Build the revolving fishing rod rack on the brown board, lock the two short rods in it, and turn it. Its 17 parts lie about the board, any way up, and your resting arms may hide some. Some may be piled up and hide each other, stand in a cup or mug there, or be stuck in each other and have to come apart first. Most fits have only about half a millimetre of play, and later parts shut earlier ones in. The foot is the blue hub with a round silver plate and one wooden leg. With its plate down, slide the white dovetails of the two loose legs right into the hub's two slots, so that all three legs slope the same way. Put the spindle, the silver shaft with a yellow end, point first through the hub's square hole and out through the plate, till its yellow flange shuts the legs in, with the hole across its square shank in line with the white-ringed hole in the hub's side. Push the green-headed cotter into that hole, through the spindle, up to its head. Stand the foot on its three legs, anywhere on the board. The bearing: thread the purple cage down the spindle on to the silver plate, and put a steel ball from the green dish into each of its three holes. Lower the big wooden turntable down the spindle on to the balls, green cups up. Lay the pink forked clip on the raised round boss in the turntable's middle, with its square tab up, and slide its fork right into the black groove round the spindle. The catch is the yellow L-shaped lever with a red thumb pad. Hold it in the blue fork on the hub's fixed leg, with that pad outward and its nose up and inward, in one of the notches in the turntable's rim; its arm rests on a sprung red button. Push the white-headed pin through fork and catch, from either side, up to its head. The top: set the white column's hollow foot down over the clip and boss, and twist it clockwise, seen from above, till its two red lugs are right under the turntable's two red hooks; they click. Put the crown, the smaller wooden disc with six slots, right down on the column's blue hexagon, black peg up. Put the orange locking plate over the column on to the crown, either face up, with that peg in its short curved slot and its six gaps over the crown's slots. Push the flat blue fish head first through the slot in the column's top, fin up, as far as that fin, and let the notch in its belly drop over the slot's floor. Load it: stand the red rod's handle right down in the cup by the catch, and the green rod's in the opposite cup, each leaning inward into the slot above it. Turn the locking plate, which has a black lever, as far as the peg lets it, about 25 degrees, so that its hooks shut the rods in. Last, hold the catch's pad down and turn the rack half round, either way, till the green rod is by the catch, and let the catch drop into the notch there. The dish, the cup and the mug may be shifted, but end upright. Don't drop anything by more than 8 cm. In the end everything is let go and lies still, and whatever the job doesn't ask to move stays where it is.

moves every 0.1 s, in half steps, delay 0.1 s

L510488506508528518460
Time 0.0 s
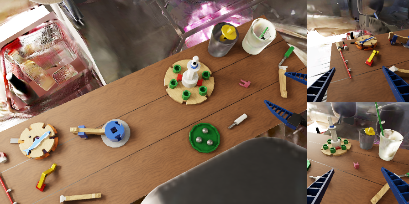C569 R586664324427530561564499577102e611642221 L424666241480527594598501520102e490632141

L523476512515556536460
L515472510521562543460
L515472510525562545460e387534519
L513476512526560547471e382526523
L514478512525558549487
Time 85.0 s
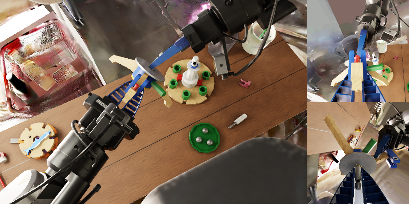C569 R501629321420544458488421440012e608595306 L496625309555507583579529446011e413627202

L500500500500500500510
hold
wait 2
L488500487
L480498470
L457504452496502500500
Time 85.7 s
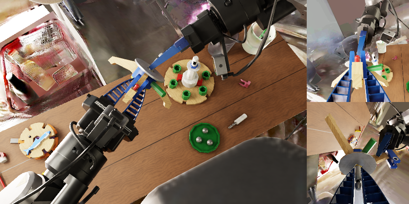C569 R501629321420544458489421440012e608595306 L495624308555507583578530446021e412624200

L439508438493506501500
L407528447480512507500
L387542458468520509500
R486542466504490484490 L366550480464522514500
R471584432508478469490 L363552487464522515500
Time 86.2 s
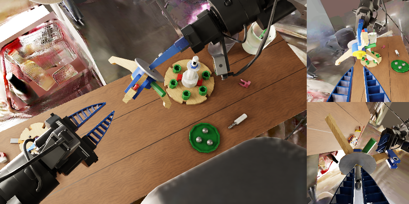C569 R501631321422546458487422439012e606595307 L476629295565520573570521432021e405596187

R455596408521470454490 L360556493463526517500
R449590412534468447490 L354558499462524519500
R446558431546470456490 L366554501466520514500
R451540450550474462490e391470529 L375550499469518511500e498542579
R456522476555480471490e400466518 L426532502484510507500e499534549
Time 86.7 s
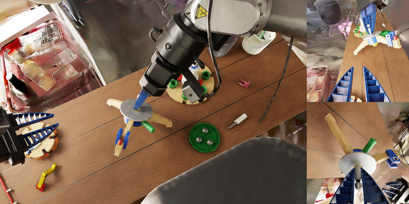C569 R491652304457583463474450418012e587591314 L444643292575548546551503414021e405586198

R456514486556482480490 L475508507
R461514506557486488490
R465518516555488492490
R484514508530492495490
R495506496508494497490
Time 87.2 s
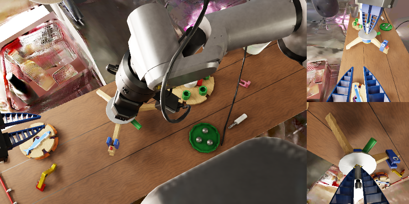C569 R481657306472596503478497402012e568584316 L438645292575551542549501413021e405590204

hold
hold
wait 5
R500518500
R500536500
R503540499
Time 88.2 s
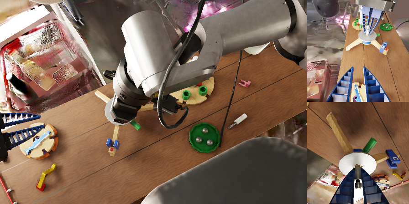C569 R481659306473596505480499402012e566584316 L437645292575551542549500413021e405590204

R503534497
R501518498502500501514
R502508496500500500513
R499500497500500500511
hold
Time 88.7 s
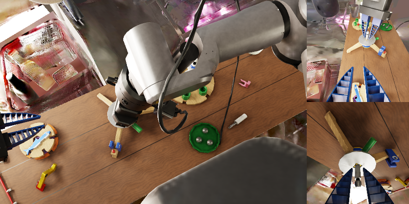C569 R481664305473596505480499402022e566587316 L437645292575551542549500413021e405590204

hold
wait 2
R509472499
R516442498
R508454501
R502484501
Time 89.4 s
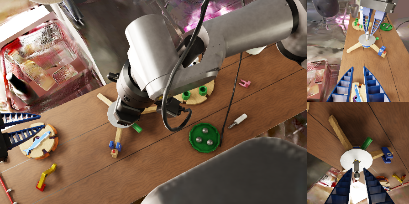C569 R483658305473596505479499402023e567584316 L437645292575551542549500413021e405590204

hold
hold
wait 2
L479524489476490521508
L459546479454480544508
L453542479452476554505
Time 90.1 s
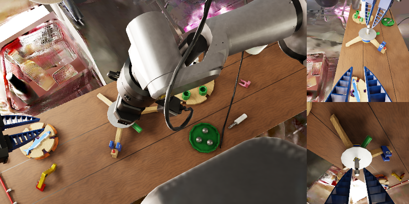C569 R483657305473596505480499402023e568583316 L435650290567563538554494416026e405587204

L458540481454476555500
L469556487458476554500
L480572492463478554500
L495546496479490530500
L504510502494500509500e502508512
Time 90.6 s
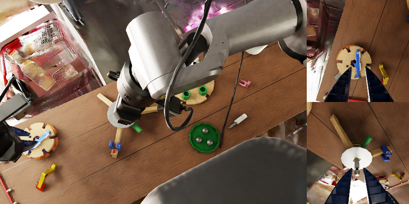C569 R483657305473596505480499402023e568583316 L425665286523596517575494434029e408578211

L499496502e497510497
hold
hold
hold
L500514504
L504530506
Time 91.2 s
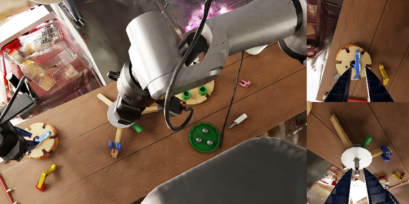C569 R483657305473596505480499402023e568583316 L425666286521597516575494434029e408579213

L507536505502500501500
L505530504
L507524503
L507520503
L502512501500500500471
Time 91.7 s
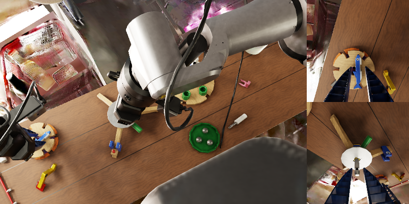C569 R483657305473596505480499402023e568583316 L427672288521596517575495434029e408582215

L500504500500500500471
L500502500500500500484
L500502500500500500491
L500500500500500500491
L500500500500500500491
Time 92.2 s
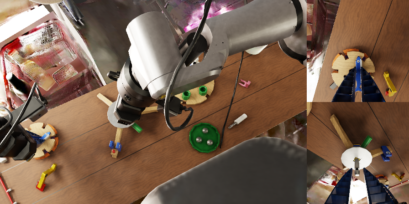C569 R483657305473596505480499402023e568583316 L427673288521596517575495434009e408582215

L500478500
L500458500
L500464504
L501486503
hold
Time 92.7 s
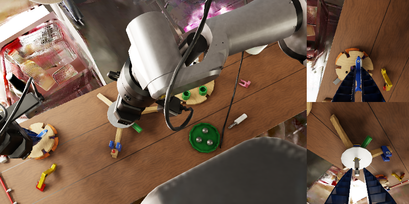C569 R483657305473596505480499402023e568583316 L427668288520596517575496434009e408580214

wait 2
R514478508488522497500 L507484494500522504491
R531458515477544493500 L512470492502544512491
R535448530471560492500 L521470496503560514491
R537454532465568490500 L526480493500568515491
R540462536463572491500 L533490494498572514491
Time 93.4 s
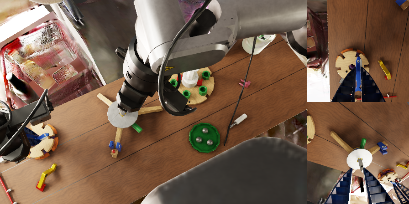C569 R490650307479598495449485415023e572580315 L429664286517598511549501413009e409578216

R539466537464572492500e533474494 L535492495499576513491
R542472539463572491500e535476493 L535496493498578510491
R542474541463572491500 L535500493496576509491
R544476540462572493500 L538504492497576507491
R544478540461572495500 L540506492496576505492
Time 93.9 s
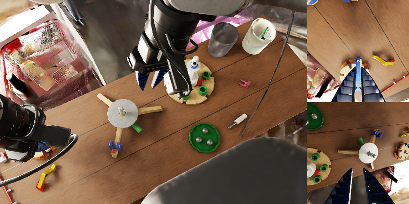C569 R500643315477594475409470472023e580576314 L437663283511599499482500402009e412578223

R546480540458574496500 L538508492494574504492
R546480540458572496500 L535508493493572501492
R548480541458572498500 L535512493492568499492
R547480543459572500500 L533514494492566499492
R550482546458570502500 L533518492491566496492
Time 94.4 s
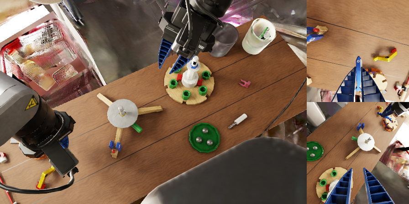C569 R511637325458582462413476543023e592577312 L446665281504599487425495434009e416580232

R552480547457570504500 L533520492489566495492
R561476553457570506500 L533528492490568494492e530500543
R567472558456570508500 L533534492489568491492e535500542
R545484538474542505500 L520544493491548496492
R518498514494514500500 L514552497493530497492
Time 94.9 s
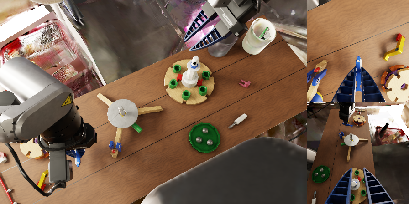C569 R525631336433566467454498589023e606578306 L454672278499597477401496489009e422582241

L507544499496514498492
L502530501e511498511
L499514502e509490506
L497504501
hold
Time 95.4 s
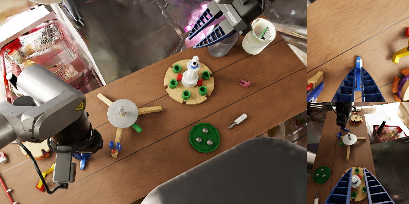C569 R526631337432566468457500590023e607578305 L455680277498597475400497498009e425584245

hold
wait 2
L501500503500500500515
L501500503500500500515
L499500502500500500512
hold
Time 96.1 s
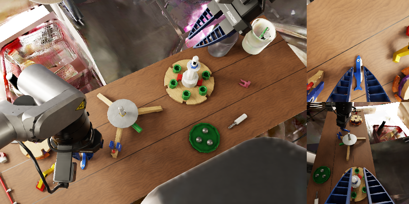C569 R526631337432566468457500590023e607578305 L455680278498597475400497498022e425584245

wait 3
L500482504
L501462509
L475442520504492500540
L446434526508482501540
L414426530513460501540e471452449
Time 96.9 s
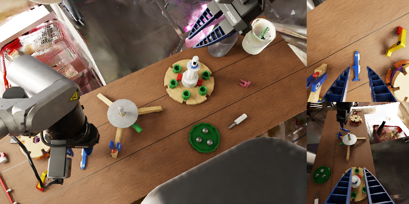C569 R526631337432566468457500590023e607578305 L452672280498597476400497495046e424581243

L399422530518446499540e467452439
L388444532522432500533
L395470529521426496518
L418532521516434493505
L434580514514440493500
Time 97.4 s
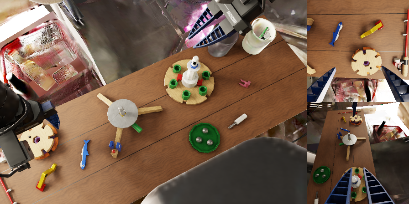C569 R526631337432566468457500590023e607578305 L428660288509599494416504445100e417574230

L468564500505468493500
L485522494501490498500e490520492
hold
hold
hold
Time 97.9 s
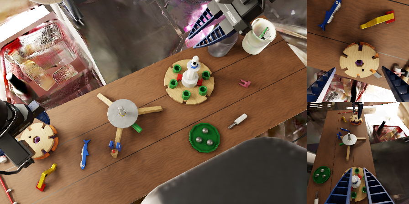C569 R526631337432566468457500590023e607578305 L422669289512599500429509430101e413580226

hold
L512512487
L522524479
L522532479
L518532483
L507526494
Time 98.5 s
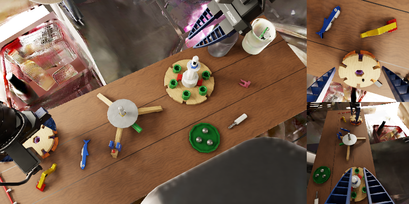C569 R526631337432566468457500590023e607578305 L426673286512599500429509430101e412580225

L497520503e498524506
L488512513e500524511
L490506515
L489502517
L489504517
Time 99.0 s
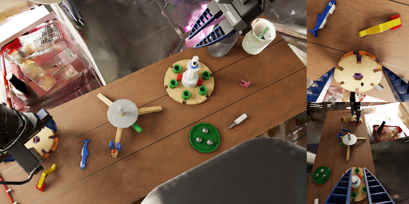C569 R526631337432566468457500590023e607578305 L424677287512599500429509430101e412584226

L494502510498500499460
L498502504498498499460
L501500503500500500460
L501500503500500500460
L501500503500500500460
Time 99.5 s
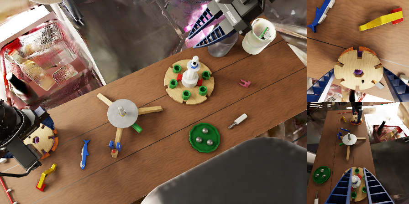C569 R526631337432566468457500590023e607578305 L423677289512599499430508429096e413584228

L501478503
L500456500
L498466504
L499488502
hold
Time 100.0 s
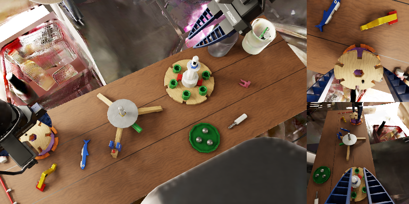C569 R526631337432566468457500590023e607578305 L423672289512599500429508430096e412582226

hold
L520472463503514503490
L536446426504528506490
L552454404506536507490
L560478395505538509490
L566502391503540508490
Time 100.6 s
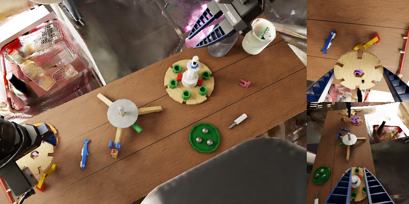C569 R526631337432566468457500590023e607578305 L431665274508600500417507445096e410576214

L565512393503540508490
L561532397501536507490
L559544403501534507490e491520464
L541556430501524503490e490532487
L525562460500516500490
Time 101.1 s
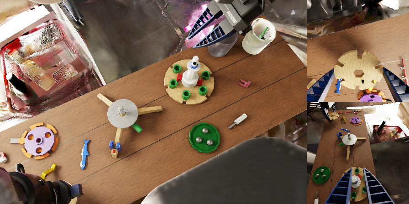C569 R526631337432566468457500590023e607578305 L446672249501600501403501474096e407575202

L509548482500506500490
L508532490
L503514497
L503504499
hold
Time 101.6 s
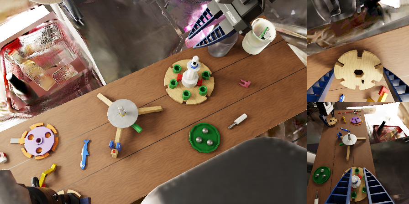C569 R526631337432566468457500590023e607578305 L448680245501600501402501479096e406580203

hold
L500500500500500500514
L500500500500500500506
L500500500500500500505
L500500500
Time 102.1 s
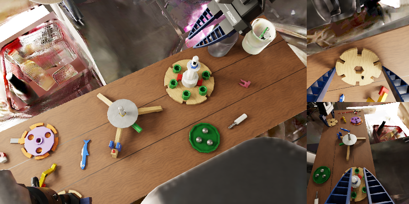C569 R526631337432566468457500590023e607578305 L448680245501600501402501479101e406580202

L500500500
hold
L500482500
L499464502
L488440519500482500500
L479424535499464502500
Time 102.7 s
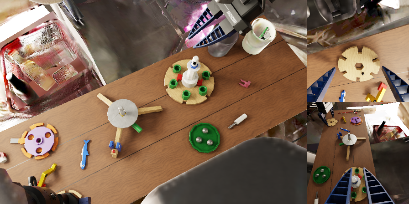C569 R526631337432566468457500590023e607578305 L448675245501600500403501476101e407578202

L463434565501444503500
L455452579501430503500
L451472584501426503500
L452482582499426502500
L452492580500426500500
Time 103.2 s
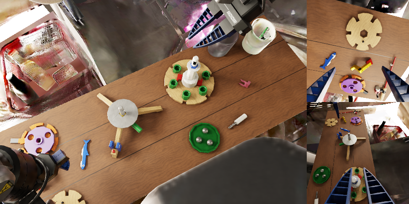C569 R526631337432566468457500590023e607578305 L438663262500600500431500427101e409574207

L454498581499426502500e508518555
L453508578497426501500e510522560
L457516580498426499500
L459538568497430501500
L466556557497436501500
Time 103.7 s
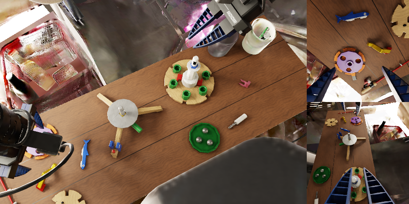C569 R526631337432566468457500590023e607578305 L427664283500600499493499400101e411578221

L481540531497464501500
L493514508500490500500
hold
hold
hold
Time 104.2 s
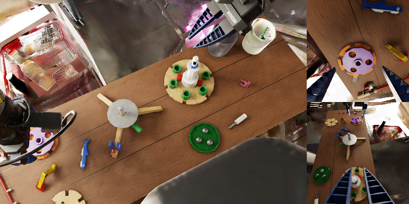C569 R526631337432566468457500590023e607578305 L424670288500600499515499401101e413582228

hold
L498518499
L496536500
L496544498
L498542499
L500524500499500502460
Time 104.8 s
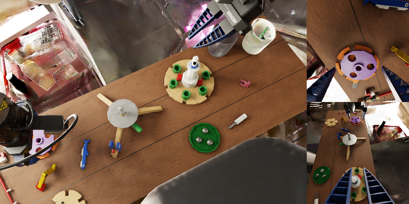C569 R526631337432565468457500590023e607578305 L423676288500600499515499401101e413584228

L501510498499500502460
L500502500500502500460
L502502501498502499460
L500500500500500500460
L501500498500500500460
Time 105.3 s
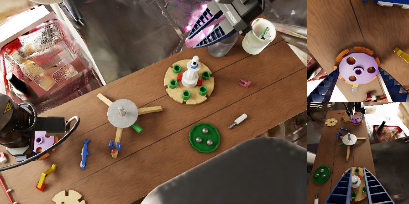C569 R526631337432565468457500590023e607578305 L423678288500600499515499401080e413585229

L503478499
L500456500
L497464503
L499486502
hold
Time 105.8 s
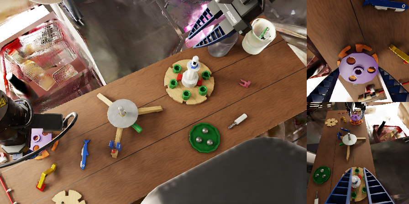C569 R526631337432565468457500590023e607578305 L423673289500600499515499401080e413583228

hold
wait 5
L532484511500532500490
L564470522500564500490
L582462531503580499490
L577462529503580499490
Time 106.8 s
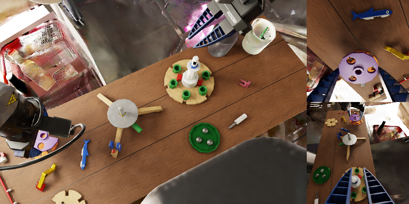C569 R526631337432565468457500590023e607578305 L431669291499600499485499401080e415582231

L571464527503578499490
L572466525503580499490
L568466523503580499490
L568466523502580501490
L566468523502578501490e534476533
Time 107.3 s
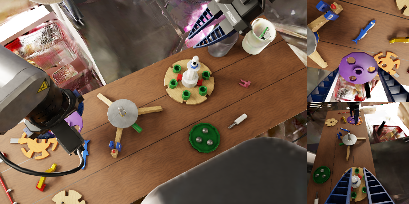C569 R526631337432565468457500590023e607578305 L448660296500600501422500437080e420579238

L566470523501578498490e537474532
L558472522502572501490
L556476521502568501490
L553480517502564501490
L550482516502560501490
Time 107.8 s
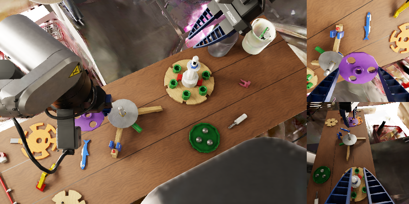C569 R526631337432565468457500590023e607578305 L463654301500600501400500500080e428575245

L546484514500558500490e533478520
L546484514501556498490e536476519
L542488515502554501490
L542492513502556501490
L543496511500554500490
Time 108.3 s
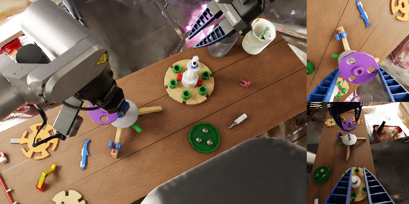C569 R526631337432565468457500590023e607578305 L474650304501600502414500551080e436572250

L539498511500552500490
L535510510502548501490e528494516
L531520508502544501490e527494513
L516516504500524500490
L506506502500506500490
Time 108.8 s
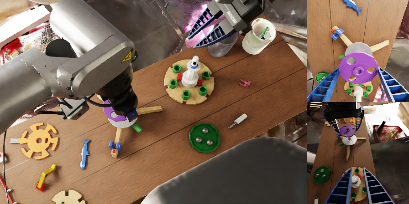C569 R526631337432565468457500590023e607578305 L483652306501600501443500582080e442572254

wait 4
L498500504
L497500503
L497508501
L498518499
L499524497e506496502
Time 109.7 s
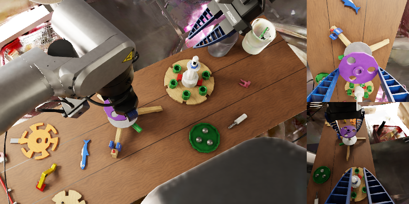C569 R526631337432565468457500590023e607578305 L483653307501600502444499583080e442573254

L501526498e507496503
L499528497
L501532498
L499534497
L501534498
